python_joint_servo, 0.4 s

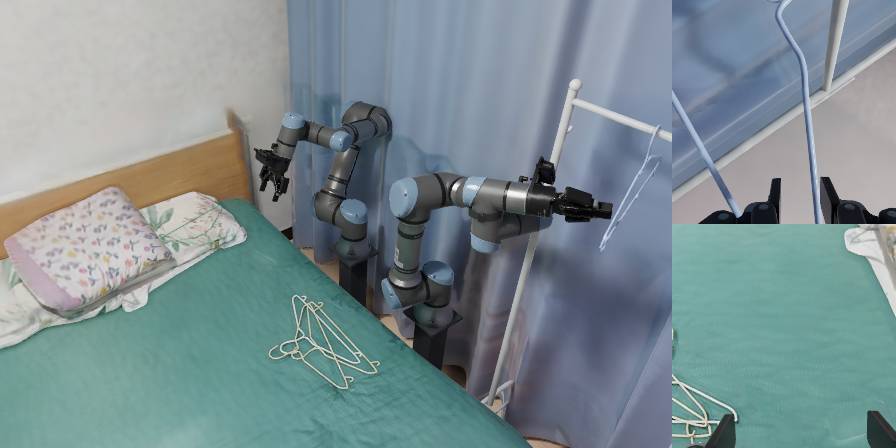R joints -71 -54 -113 -78 82 16, 376 -300 413, 44 1 -90, 1 -100 -1, 88. L joints -16 -93 -69 -8 130 -50, 123 817 860, -41 90 13, 55 13 83, 30. Camera 1254 1326 1598, -48 -65 -58, -81 59 0
right.servo_j([-1.237, -0.951, -1.969, -1.358, 1.438, 0.284])
right.gripper.move(0.088)
left.servo_j([-0.277, -1.624, -1.204, -0.145, 2.272, -0.879])
left.gripper.move(0.030)

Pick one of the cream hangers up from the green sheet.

left.servo_j([-0.288, -1.613, -1.217, -0.140, 2.282, -0.876])
